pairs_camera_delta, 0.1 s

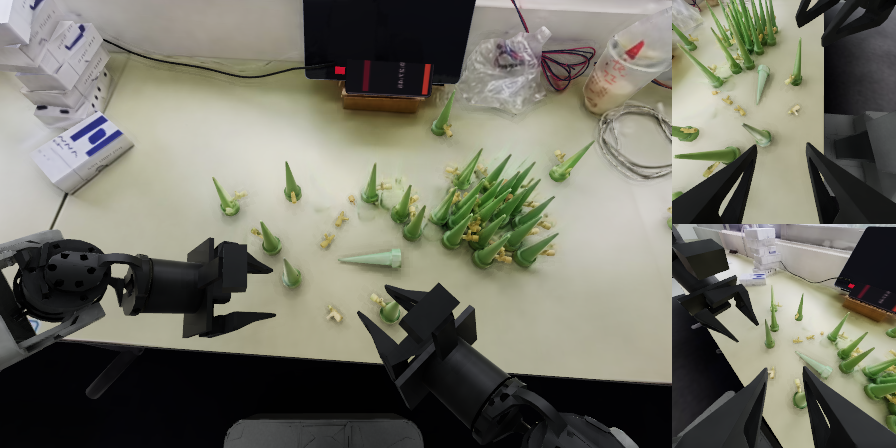R 50 95 396, -59 -42 69, 75 -61 27, 42. L -94 90 452, 74 19 65, 10 92 -38, 57. Camera 530, 0 -43 -91

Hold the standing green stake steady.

R: position x=-14 y=+15 z=+12 rotation rx=-0.8 ry=-0.9 rz=+1.0 grip=+2 | L: position x=-4 y=+10 z=+10 rotation rx=-0.8 ry=+0.4 rz=-4.4 grip=+1
